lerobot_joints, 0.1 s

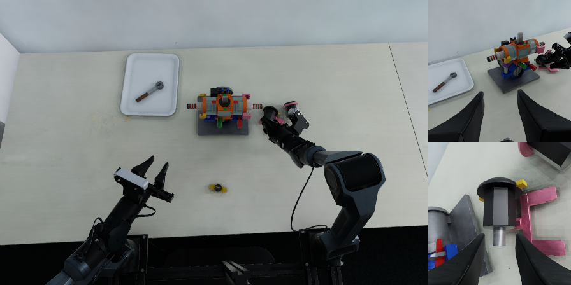R joints 18 110 -38 -16 -27 75, 394 -170 45, 69 26 -68, -39 -65 -65, 32. L joints -38 36 -6 -33 -15 31, 219 177 209, 86 -45 -23, -46 -89 1, 42. Camera -5 42 993, 34 -2 -94, -3 -100 1
{"right_j1.pos": 17.8, "right_j2.pos": 109.9, "right_j3.pos": -38.3, "right_j4.pos": -15.8, "right_j5.pos": -27.4, "right_j6.pos": 74.7, "right_grip.pos": 32, "left_j1.pos": -37.8, "left_j2.pos": 36.4, "left_j3.pos": -5.6, "left_j4.pos": -33.4, "left_j5.pos": -14.7, "left_j6.pos": 30.7, "left_grip.pos": 42}

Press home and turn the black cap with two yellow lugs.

{"right_j1.pos": 18.3, "right_j2.pos": 111.6, "right_j3.pos": -39.5, "right_j4.pos": -15.1, "right_j5.pos": -28.1, "right_j6.pos": 74.2, "right_grip.pos": 32, "left_j1.pos": -37.8, "left_j2.pos": 36.4, "left_j3.pos": -5.6, "left_j4.pos": -33.4, "left_j5.pos": -14.7, "left_j6.pos": 30.7, "left_grip.pos": 42}
